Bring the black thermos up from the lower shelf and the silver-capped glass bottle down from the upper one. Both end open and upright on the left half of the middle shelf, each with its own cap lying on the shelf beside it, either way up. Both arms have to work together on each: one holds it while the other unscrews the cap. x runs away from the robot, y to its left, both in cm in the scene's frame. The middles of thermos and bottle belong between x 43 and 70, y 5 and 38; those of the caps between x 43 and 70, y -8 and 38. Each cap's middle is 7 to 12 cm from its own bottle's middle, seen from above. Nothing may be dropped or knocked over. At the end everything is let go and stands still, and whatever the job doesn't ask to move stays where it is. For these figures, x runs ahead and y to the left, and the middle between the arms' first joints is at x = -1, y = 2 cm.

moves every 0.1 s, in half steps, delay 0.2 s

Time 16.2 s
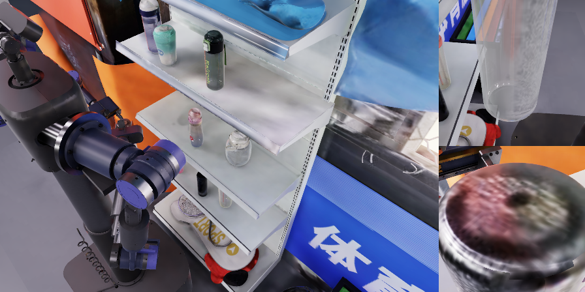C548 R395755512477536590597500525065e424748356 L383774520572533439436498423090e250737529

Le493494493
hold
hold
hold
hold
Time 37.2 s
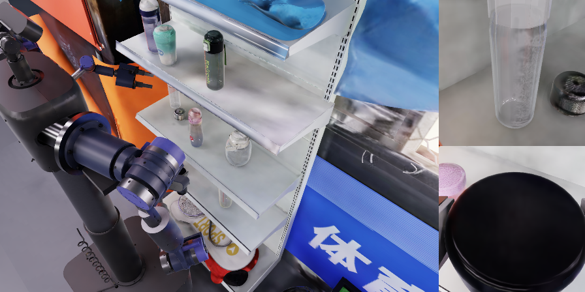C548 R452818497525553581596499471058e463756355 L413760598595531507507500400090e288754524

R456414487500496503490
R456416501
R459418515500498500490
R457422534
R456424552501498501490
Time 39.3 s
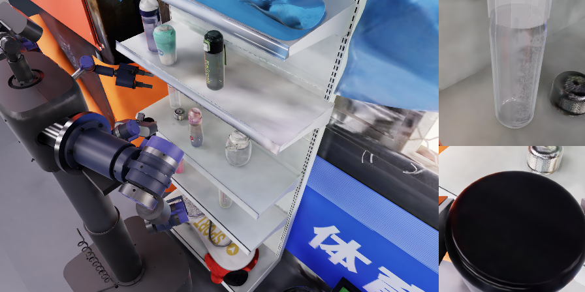C548 R420761522519554582597500477058e446753388 L413760598595531506507500400090e288754524

L513566383497536503500e494498491
L509570359496544499500e493498490
L501566342494546494500e492498489
L491552337493546490500e492498486
L484538344492544486500e493498487
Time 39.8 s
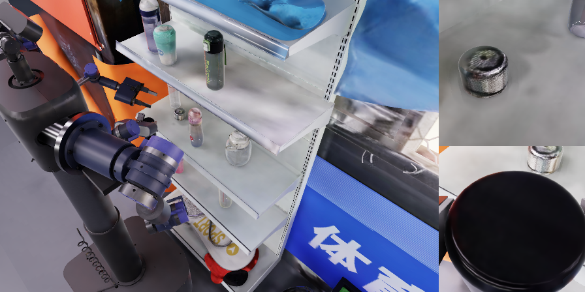C548 R420761522519554582597500477058e446753388 L416776565592530473472499404090e286754522

L480522363492538483500e493498490
L477510385492530483500e492498489
L479502416492520486500e493498490
L488500453494512491500e496498493
L494500483e499500499
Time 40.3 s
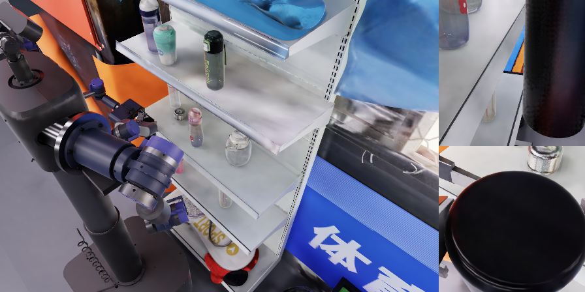C548 R420761522519554582597500477058e446753388 L411782531581514443442500418090e284753519

hold
hold
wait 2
L509502492
L517504483
L514502486
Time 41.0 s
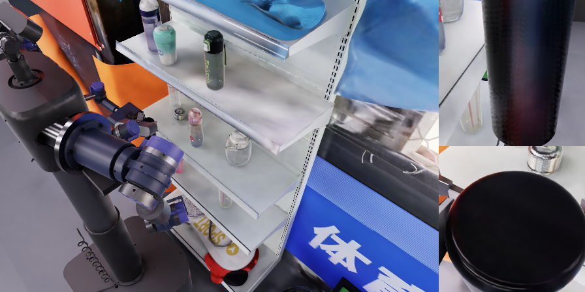C548 R420761522519554582597500477058e446753389 L411782528580513441441500420090e284753518

Re523500511 L513502487
Re527500516 L517506483
L520504480
L520504480
L520504480
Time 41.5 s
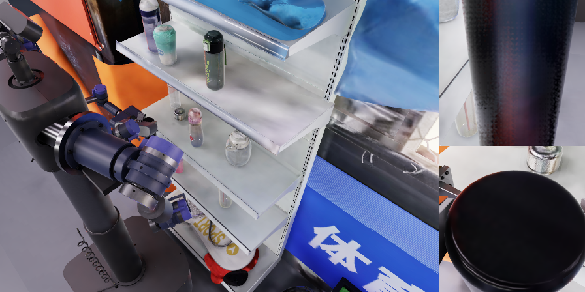C548 R420761522519554582597500478058e449753390 L414783524580513441441499420090e286753516

Re525500514 L513502487501498501500
Re527500516 L513502487e496498501
L517504483e500500506
L511504486
L504500496500500500460
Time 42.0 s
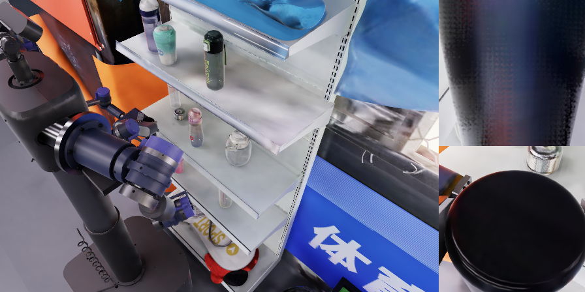C548 R420761522519554582597500478058e451753392 L420784519580513442441500419090e288754515

L500500500500500500460
L500500500500500500460
L500500500500500500460
L500500500500500500460
L500500500500500500460
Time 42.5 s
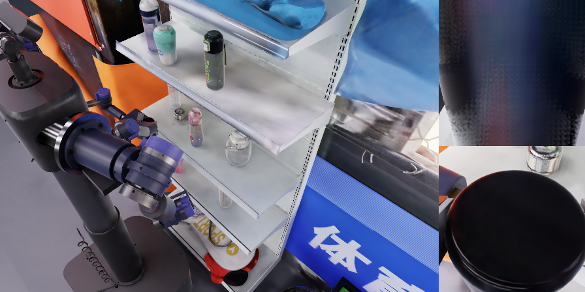C548 R420761522519554582597500477058e452753392 L420784519580514442441500419059e289754516

R499500501500490500490 L500500500500510500490
R499500501500480500490 L499500499500520500490
R500500500501468499490e586502502 L500498500501530499490
R500498500500462500490e605496503 L500500500501538499490
R503498500500462500490 L500498503501540499490
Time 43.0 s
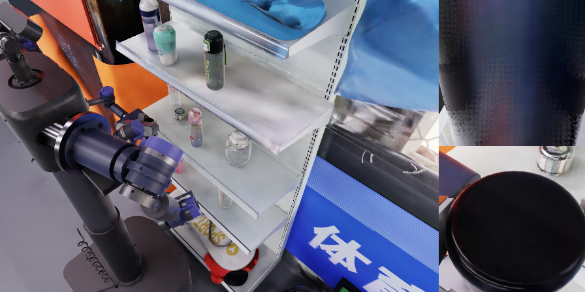C548 R420761522507554584600500492058e462753392 L420784518572513431431498428059e294754524

R501500501500464500490 L501496501501538499490
R501498501501464499490 L500498500501538499490
R503496500500462500490 L500498503500538497490
R504498501500462500490 L500498503500538497490
R504498501500464500490 L501496501501538499490
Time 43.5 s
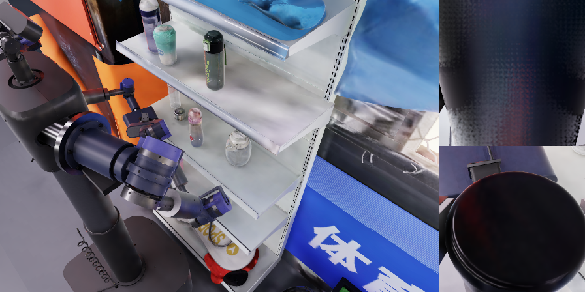C548 R418761522479554581597500525058e486749394 L419784517545513411411498455059e312752543

R504498501500470500490 L501498501501532499490
R506500503500476500490 L503496503501526499490
R503492500499488501490 L501496501501514499490
R504480501 L503496500
R500478500e490504501
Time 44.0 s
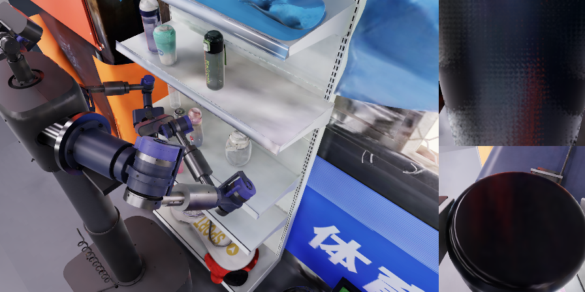C548 R418759522456553572585500552058e506740399 L419785518517514402402499483059e333745555

R500480500e489506500
R500470500 L500488500
R500460500 L500478500
R501448501 L497470500
R500438500 L499466499
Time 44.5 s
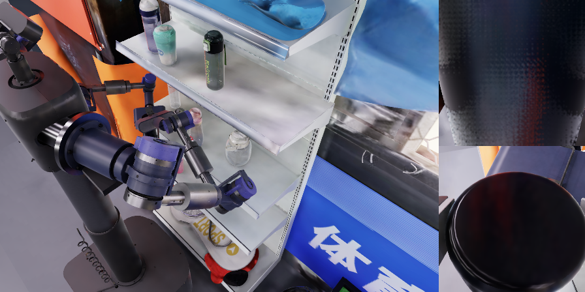C548 R419752522456554572586500552058e507738402 L419782517516514402401501484059e334744555

R499446501 L500470500
R499460501 L500476500
R499480501 L500490500
R499496501
hold
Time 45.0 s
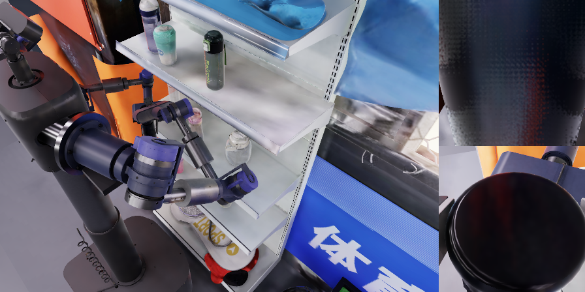C548 R420741522456554572586500552058e508735407 L419776517516514402401501484059e331745555

hold
L510498504499492499490e492504494
L528498517497476497490e473516479
L545498543496456496490e454526459
L552500578496438496490e434534442
L540504620496424499490e421534429
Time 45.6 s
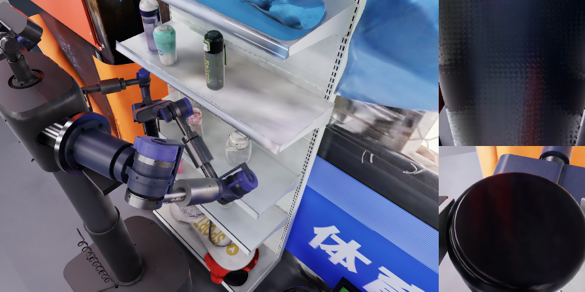C548 R419740522456554572586500552058e508735407 L423775521529513405404502471059e327748551

L512512657496416501490e414530422
L476520681497418503490e417522422
L447526679499426507490e428512430
L434524650500440508490e441506443
L449514590501464504490e463502463
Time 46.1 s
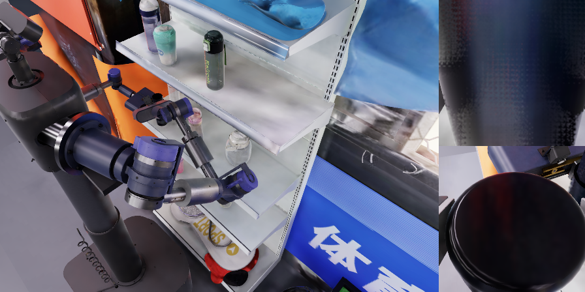C548 R419740522456554572586500552058e508735407 L425778565588511454454501411059e307755533

L479506532500486500490e486500486
L497500503
hold
hold
hold
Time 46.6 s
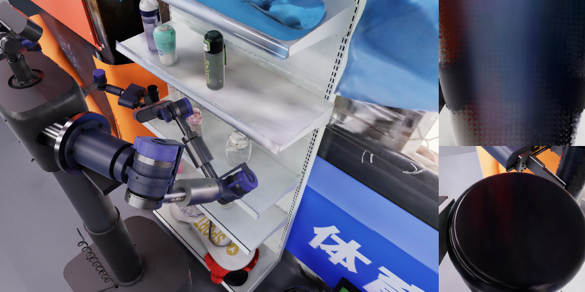C548 R419740522456554572586500552058e507735408 L418780576594513470469500405059e300756526

hold
R503504509500504500490e496502501
R510518530499512501490e484506507
R519540557496522504490e472510511
R528560577494530506490e459514515
R532576586494534506490e449516520
R533592588496538504490e439516521
R531602582497538503490e432516522
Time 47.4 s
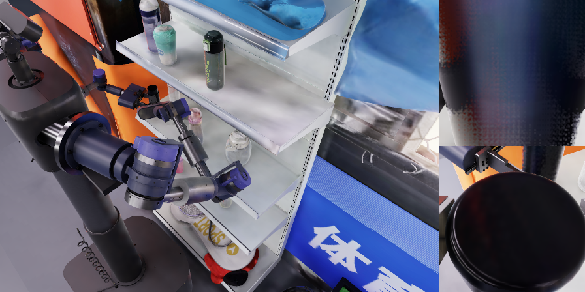C548 R426752539472555579595505531058e498738411 L418780576594513470469500405059e300756526

R525606571499536499490e428514521
R518604558500532497490e425512521
R508598545501526493490e426510517
R500590531503520492490e431506515
R493576521504514493490e439504512
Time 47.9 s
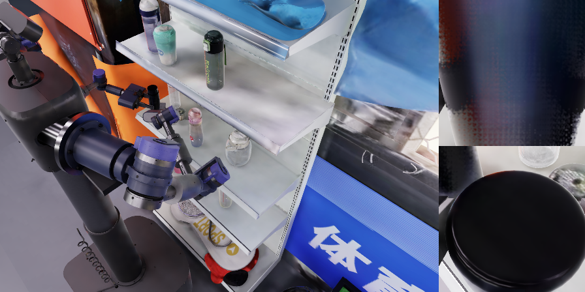C548 R434781557500556583600505497058e481741416 L418780576594513470469500405059e300756526

R490560513501510493490e449502508
R490542507500506494490e459500507
R491522503e477500503
R496508501e492500500
hold
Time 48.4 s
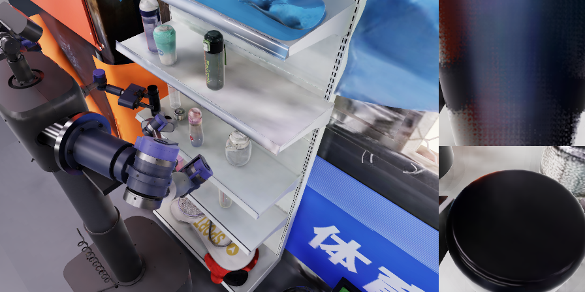C548 R432794561510554584599500489058e468742419 L418780576594513470469500405059e300756526

hold
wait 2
R500508500 L500510500
R500518500 L500518500
R500520500 L500518500
R500518500e480506491 L501516501
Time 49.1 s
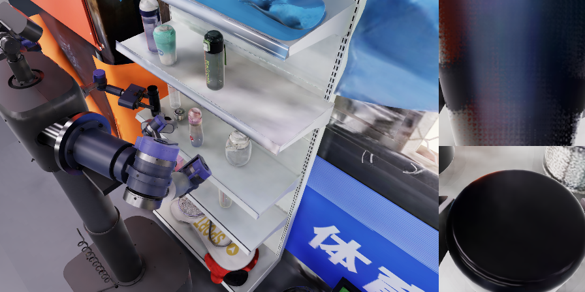C548 R432797561510554584599500488058e467742419 L418782576594513469469500405059e300756526

R499514499e479506490 L501514501
R499512499 L500512500
R500508500 L500508500
R500506500 L499504501
R500504500501500499525 L499502501500500503532
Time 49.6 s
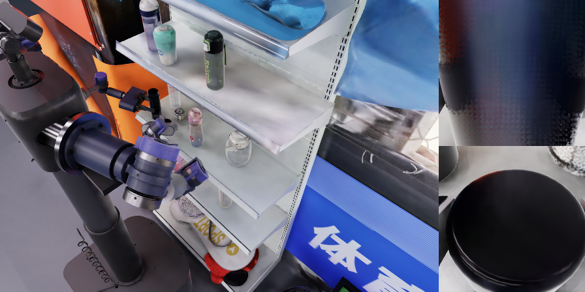C548 R432800561509554584599500489058e464743418 L418785576594513469469500405059e301756527

R501502499501500499525 L500502500500500503532
R503500500500500500516 L500502500500500500522
R500500500500500500500
R500500500
R499506499
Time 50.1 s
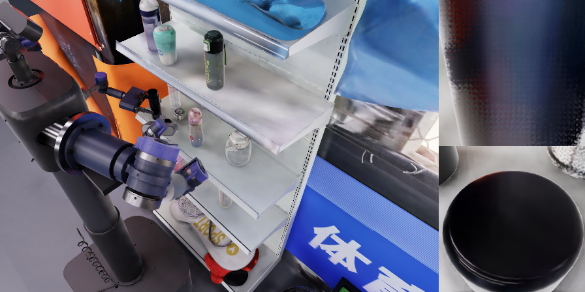C548 R432800561509553584599501489082e464743418 L418785576594513470469499405090e301756527

hold
hold
hold
R499494490 L491492503
R499486482 L484486504
R497470463 L470472510
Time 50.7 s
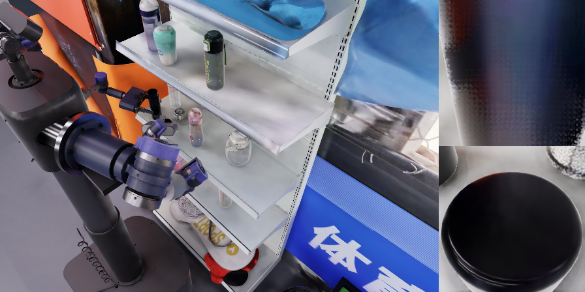C548 R431799560510552585599500489082e464744416 L418785576594513470469500405090e299756527

R496458448 L455460514
R496454439 L446452517
R496450436 L443450519
R496452439 L445452518
R496454442 L450456515
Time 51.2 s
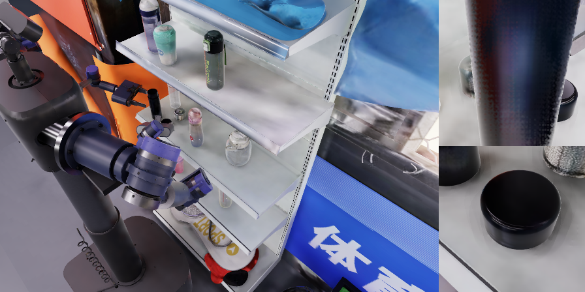C548 R429787547509552585599500489082e468748407 L407773580594513469469500405090e293755527

R499468459 L466470511
R500482475 L479482507
R501492487 L489492503
L497498500
hold
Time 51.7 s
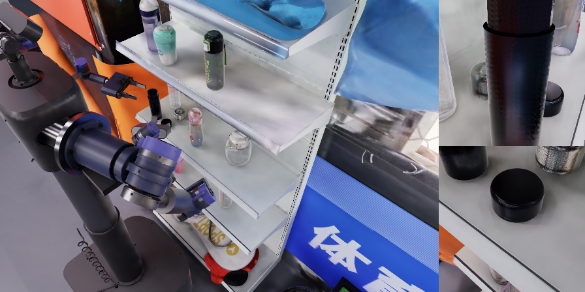C548 R428780538509552585599500489082e470751400 L399766583594513469469500405090e287754528

hold
hold
hold
hold
hold
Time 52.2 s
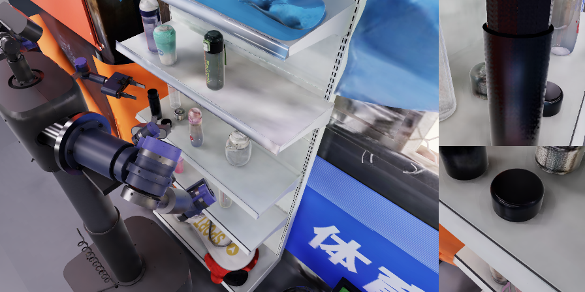C548 R428780537509552585599500489082e471751400 L399766582594513469469500405090e286754528

hold
hold
hold
hold
hold
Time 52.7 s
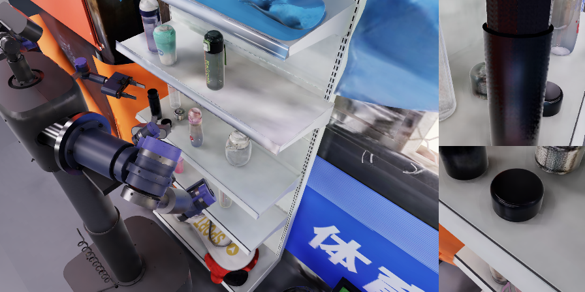C548 R428780537509552585599500489082e471751400 L399766582594513469469500405090e286754528

hold
hold
hold
hold
hold
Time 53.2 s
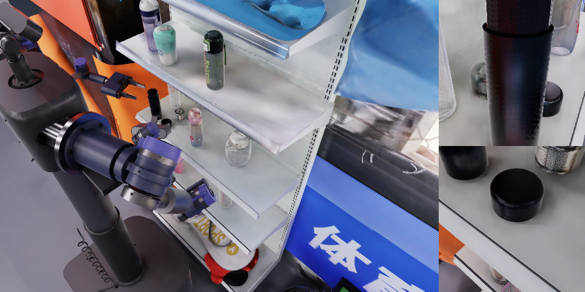C548 R428780537509552585599500489082e471751400 L399766582594513469469500405090e286754528

done
